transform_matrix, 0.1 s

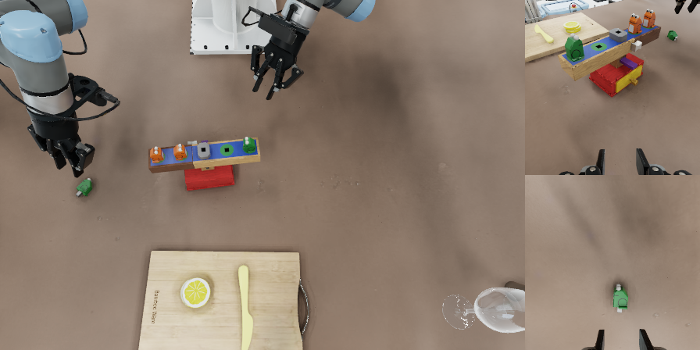R 519 -362 104, 30 -18 -94, 47 88 -2, 41. L 317 64 88, 54 -42 -73, -61 -79 0, 38. Camera 848 10 803, -39 5 -92, 5 100 4
right matrix: -0.826 0.474 0.304 0.519 0.439 0.880 -0.181 -0.362 -0.353 -0.016 -0.935 0.104; gripper: 0.041
left matrix: 0.581 -0.610 0.539 0.317 -0.446 -0.792 -0.417 0.064 0.681 0.002 -0.732 0.088; gripper: 0.038

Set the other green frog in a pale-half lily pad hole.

right matrix: -0.886 0.331 0.324 0.518 0.273 0.939 -0.212 -0.364 -0.374 -0.099 -0.922 0.097
left matrix: 0.579 -0.611 0.539 0.317 -0.446 -0.791 -0.418 0.064 0.682 0.001 -0.731 0.088; gripper: 0.037
